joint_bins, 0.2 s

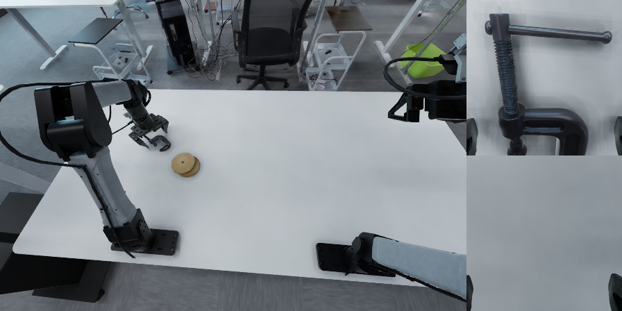R joints -13 77 99 -84 -7 -11, 275 -355 318, 48 1 -88, 0 -100 -1, 98. L joints 13 124 91 -58 0 -43, 388 400 18, -3 0 -100, 83 -56 -3, 97. Camera -27 9 620, 50 8 -86, 8 -100 -4

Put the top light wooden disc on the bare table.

128 128 128 128 128 128 255 128 123 137 114 128 128 255
